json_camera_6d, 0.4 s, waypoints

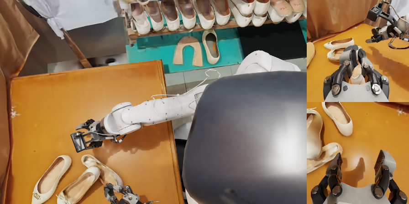R -284 147 916, -78 37 51, -38 -92 9, 84. L -158 295 785, -82 -52 23, 57 -80 21, 0. Camera 1030, 0 -25 -97
{"right": {"position": [-0.284, 0.147, 0.916], "rotation": [-0.501, 0.125, -0.857, -0.382, -0.920, 0.089], "gripper": 0.084}, "left": {"position": [-0.158, 0.295, 0.785], "rotation": [-0.073, -0.297, -0.952, 0.567, -0.798, 0.205], "gripper": 0.000}}

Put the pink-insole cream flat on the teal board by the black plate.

{"right": {"position": [-0.382, 0.230, 0.894], "rotation": [-0.420, 0.218, -0.881, -0.500, -0.866, 0.024], "gripper": 0.085}, "left": {"position": [-0.158, 0.296, 0.785], "rotation": [-0.074, -0.298, -0.952, 0.567, -0.798, 0.206], "gripper": 0.000}}
